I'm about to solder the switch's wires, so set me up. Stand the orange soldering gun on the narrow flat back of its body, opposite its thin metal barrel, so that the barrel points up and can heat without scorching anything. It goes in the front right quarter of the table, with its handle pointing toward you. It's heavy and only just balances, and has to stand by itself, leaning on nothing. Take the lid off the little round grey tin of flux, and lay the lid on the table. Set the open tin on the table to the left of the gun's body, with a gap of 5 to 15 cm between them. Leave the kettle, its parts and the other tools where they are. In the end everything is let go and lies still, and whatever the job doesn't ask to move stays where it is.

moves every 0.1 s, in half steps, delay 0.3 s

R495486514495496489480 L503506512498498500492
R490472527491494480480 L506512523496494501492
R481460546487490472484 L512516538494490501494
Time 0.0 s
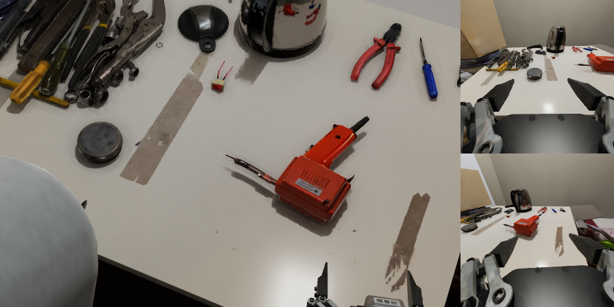C556 R542712351510527596599501489102e527687188 L440712381538524589592501461102e375689231

R475464556484488469495 L516518546492490502500e503536561
R473464565482486469500 L520520553490488502500e502540574
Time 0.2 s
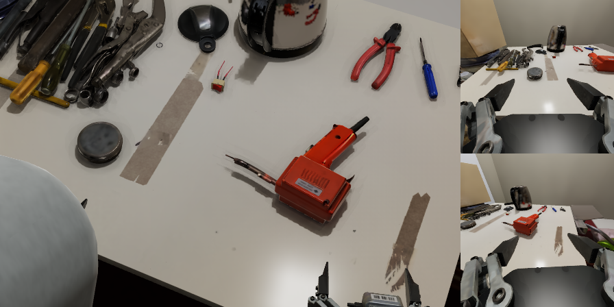C556 R541712352511530595599496490092e529688190 L440713382537525589592501462098e376690232

R470468568479484472500 L520522555490488502500
R472470567475484475500e836360718 L524522556490488501500
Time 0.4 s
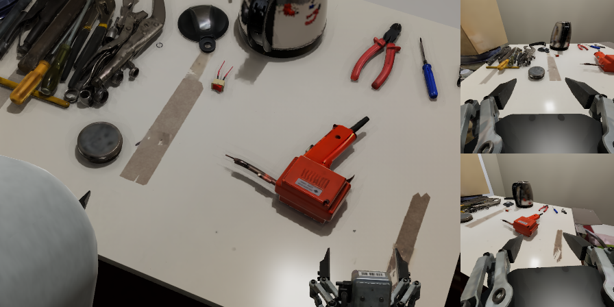C556 R540709356511535593599485494082e534691195 L441715386533528590594500466094e378694236

R476476562469482469500e811292760 L521524557490488502500e527538576
R485492553463482466500e730264766 L520522553492488502500e512528580
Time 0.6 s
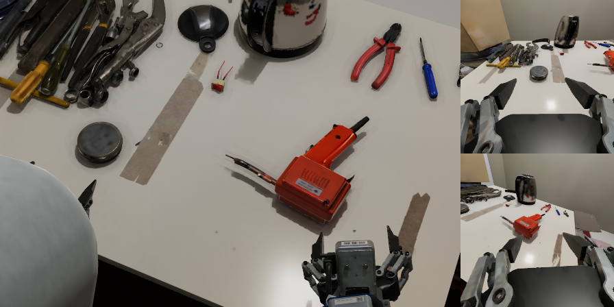C556 R537707362510541590597476500082e545693206 L442717391528532590595501470094e379698243

R512500548457482459500e664240758 L518520547493492504500
R534506545451484455500e617214741 L516518539494494501500
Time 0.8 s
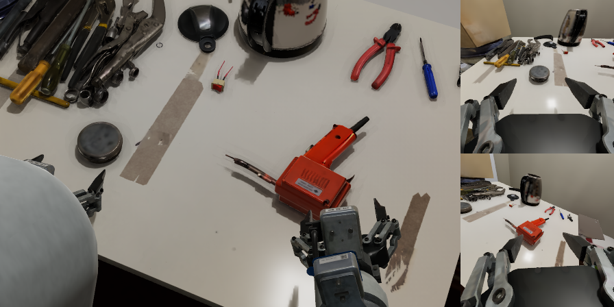C556 R532704368507545589596472507082e570685223 L444720396524536590597500475094e383702249

R553506544448484451500e576184728 L513512534494492501500
R567504543446482448500e538160709 L508510516496496501500e482502544
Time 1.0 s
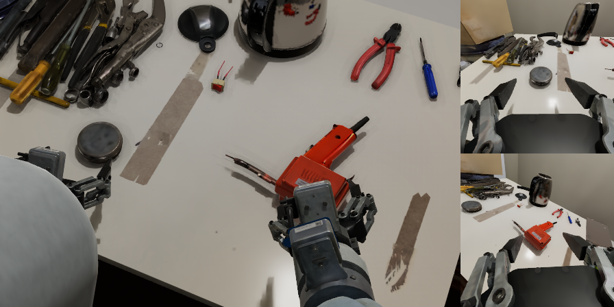C556 R525703373502551586594470516082e585674241 L445722401520539590598500479094e384705257

R581502543445480446500e503142691 L506500507e456492538
R593496542445478446500e466136666
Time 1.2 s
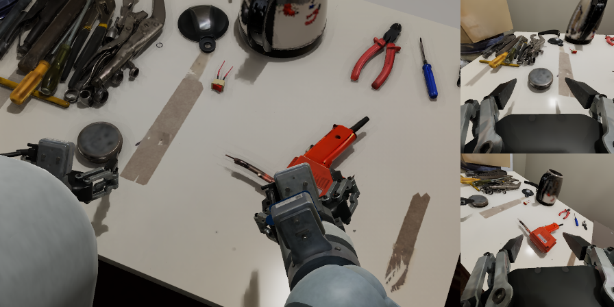C556 R520703376498557582591467525082e592662255 L446724405517541590598501481094e387707261

R603492542447476445500e432140641 L504500501
R614484541449476447500e405164613 Le476492518
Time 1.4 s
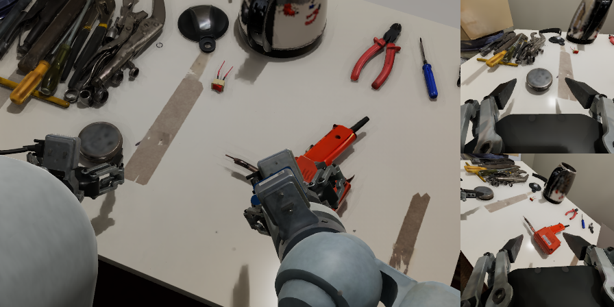C556 R516705378495565576587465536082e595649269 L447725406516542589598500482094e386707265

R614476541455476452500e384208587 Le469490522
R603472542463476460500e385278560
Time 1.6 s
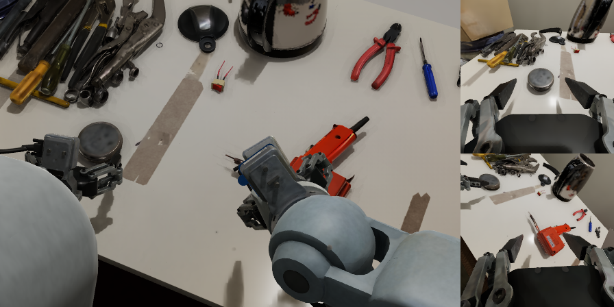C556 R513708379493574567580464548082e594631281 L447725407516542589598501482094e383706267

R572472540474478470500
R530496521477474481500
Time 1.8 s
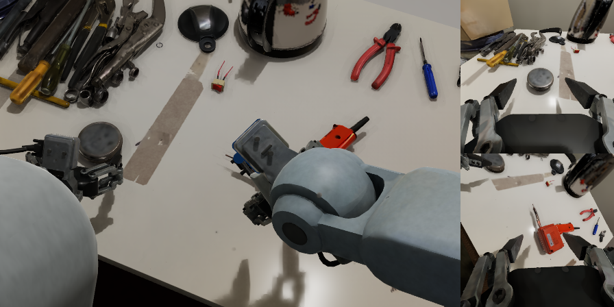C556 R516710379496584554570464562082e587608291 L447725407516542589598500482094e381706268

R509508512478470487500 Le470490522
R509508512483470488500e424450536 Le465488525
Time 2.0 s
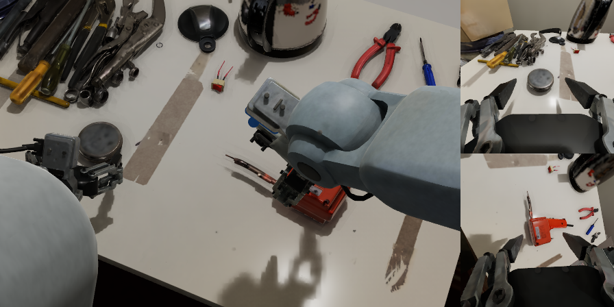C556 R525707383502590543559464573082e577588297 L447724407516541590598501482094e380705269

R507508511485468489500e420450533
R515500509492454484500
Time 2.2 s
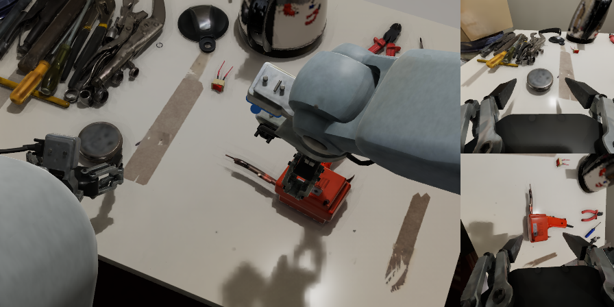C556 R526708384503594535548468582082e570583300 L447725407516542589598500482094e379705269

R516498506497442480500
R508498500498426476500 Le474488521
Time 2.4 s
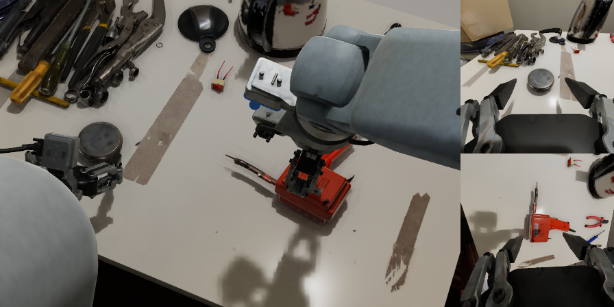C556 R525709384502596529537473589082e564579304 L447724407516541590598501482094e377704271

R504500499498414474500 Le471488524
R506500499497406472500e496498501
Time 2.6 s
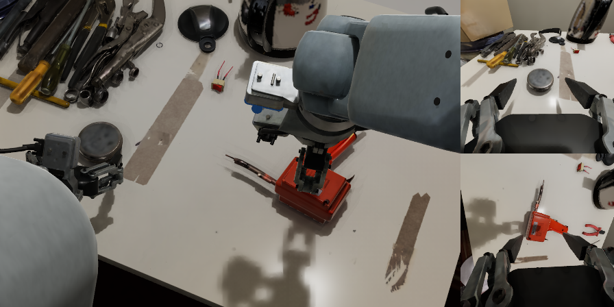C556 R526709385502596527518473595082e558576306 L447725407516542589598501482094e376704272

R508500498497400470500e510506499
R500500500495400472500
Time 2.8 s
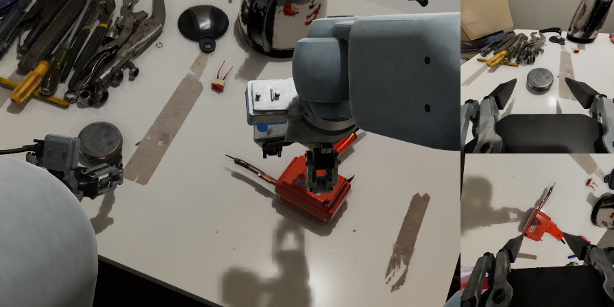C556 R526709385502596528487473595082e554573306 L447725407516542589598500482094e375703273

R498500499497400472500 Le476488520
R502500501497400472500e512506499 Le473486523
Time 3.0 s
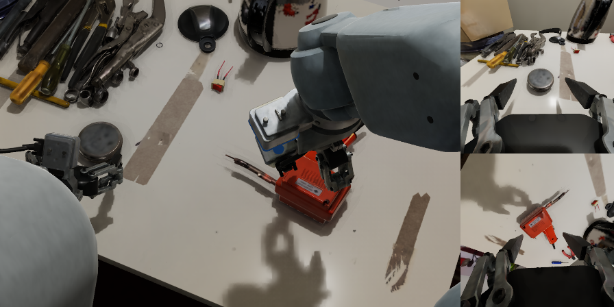C556 R528709385504596528451477584082e553572307 L447724407516541590598501482094e374703274

R503500497497400470500e530518495
R496502499498404474500
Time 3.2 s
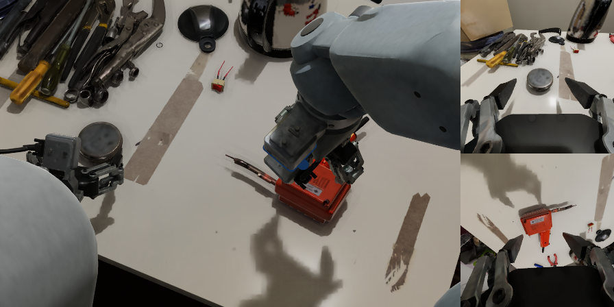C556 R527709385503596528421485560082e553573307 L447725407516542589598500482094e373702274

R491502496496408476500
R497502495495422479500e512508499 Le480490518
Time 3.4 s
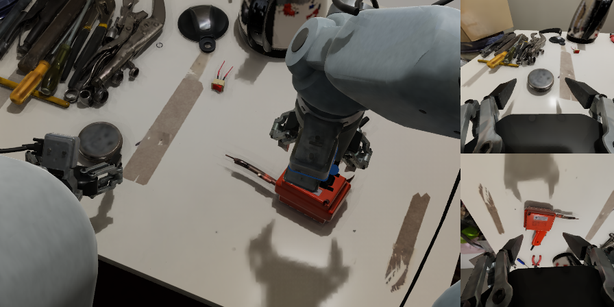C556 R529709385504596528404496526082e553573307 L447724407516541590598501482094e371701276

R499502496497434480500e510506499 Le478488520
R496504501495450489500
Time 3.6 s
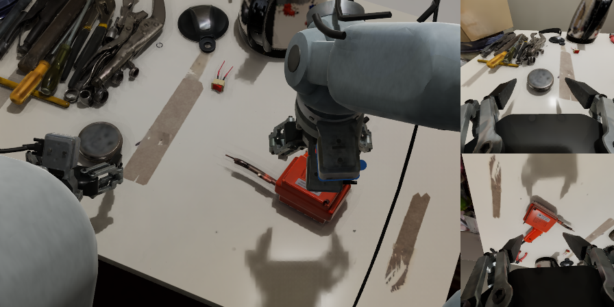C556 R528708386503596529401506491082e555574306 L447725407516542589598501482094e371701276

R496510501488460495500
R500512508485464498500
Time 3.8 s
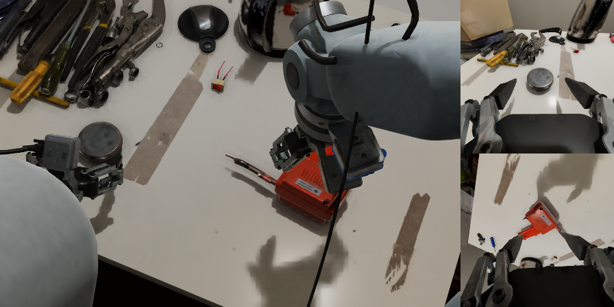C556 R529708386504596528408514464082e555574306 L447725407516542589598500482094e370701277

R503514512484466500500e470510526 Le484490517
R505514513486472501500e466510527 Le482488519
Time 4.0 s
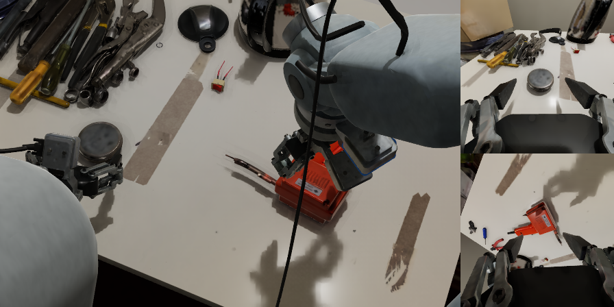C556 R528709386502597526416516448082e555575307 L447724407516541590598501482094e369700278

R508514515488476501500
R507514511488478501500
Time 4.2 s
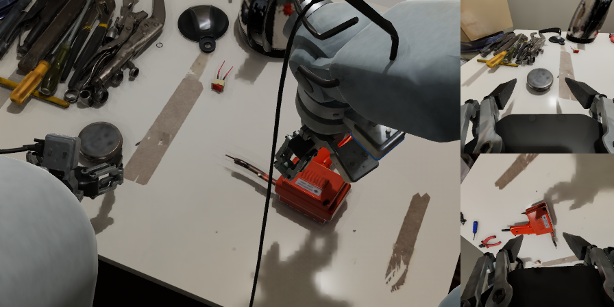C556 R527710386499598520424512436082e554576309 L447725407516542589598500482094e368700279

R503514512488476503500
R503512512488472503500
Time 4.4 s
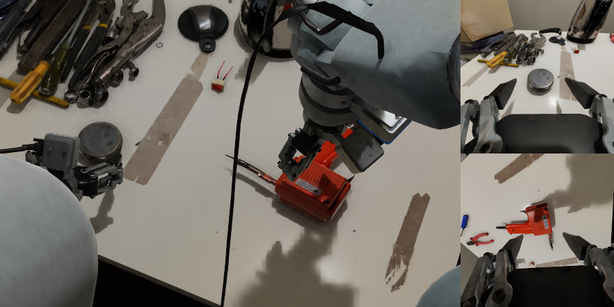C556 R527712387496599515431508428082e551577312 L447724407516542590598501482094e367699280

R504508509492482502500 Le485490516
R504504507e507514504 Le487490516
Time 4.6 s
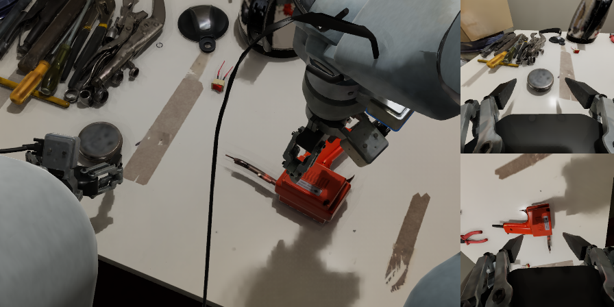C556 R527713388494599510438504422082e549579314 L447725407516542589598501482094e367699280

R503502503e512508499
hold
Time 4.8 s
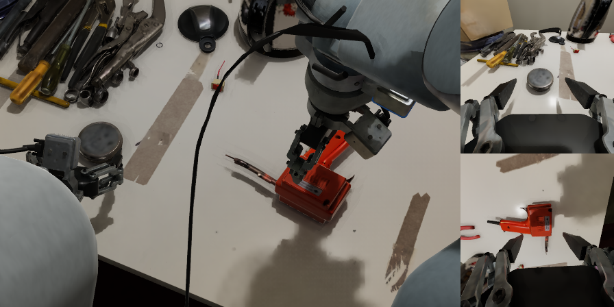C556 R527714389492600506445501416082e547581316 L447725407516542589598500482094e366699281

hold
hold
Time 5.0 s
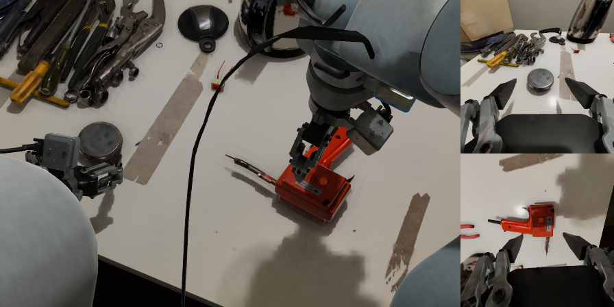C556 R528714389493600505446500416082e547582317 L447724407516542589598501482094e365698282

hold
hold
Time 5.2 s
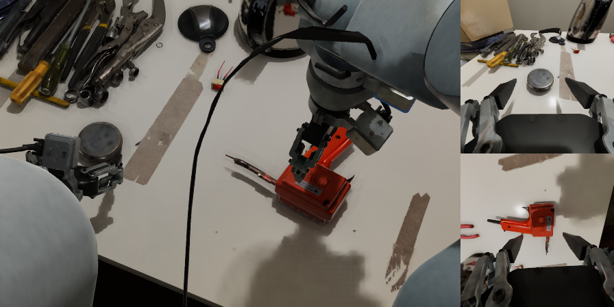C556 R528714389492600505446500416082e548583317 L447725407516542589598501482094e365698282

hold
hold
R501520498 L503514514
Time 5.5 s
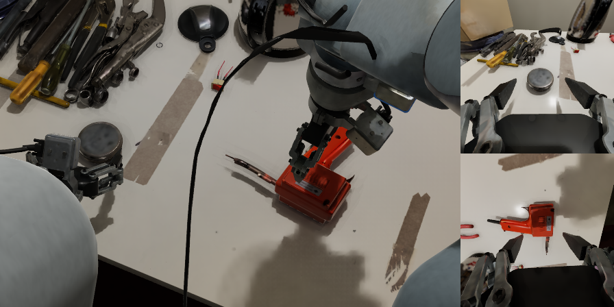C556 R528714389492600505446500416082e548583317 L447725407516542589598501482094e365698282

R501536496500502500500 L506526523
R499542494 L506530525
R499534496 L505524519
R498526500e516524504 L504518517
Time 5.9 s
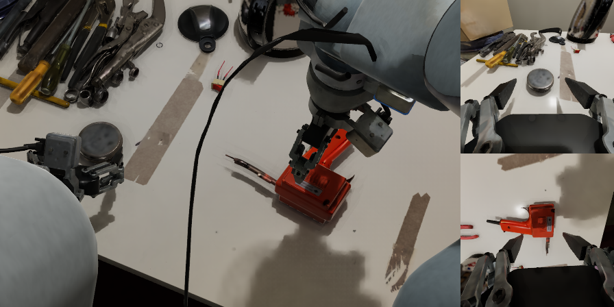C556 R528716389492600505446500416082e548584317 L447726408516541590598500482094e366698283

R499520502e517522502 L504514516
R496516501 L503512514
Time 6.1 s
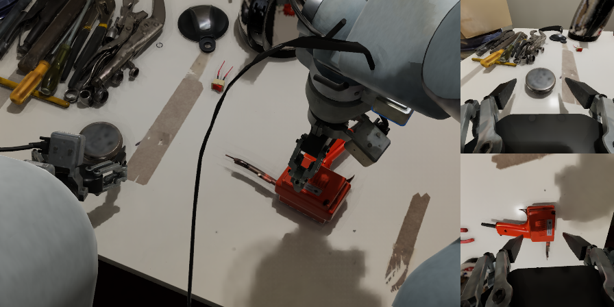C556 R528720389493600505446500416082e549586318 L448729411516542589598501482094e367699284

R498516500 L503510512
R500516502 L503510512
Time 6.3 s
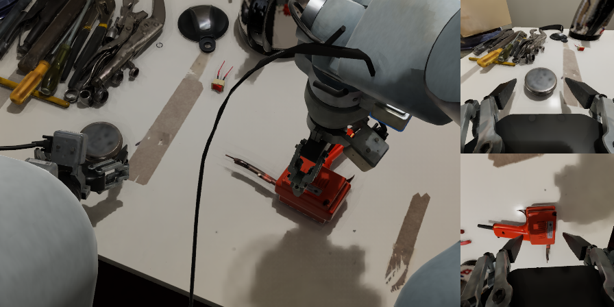C556 R528723389493600505446500416082e550588319 L448730412516542589598501482094e368699285

R500516502 L505510511
R499512502 L504508509
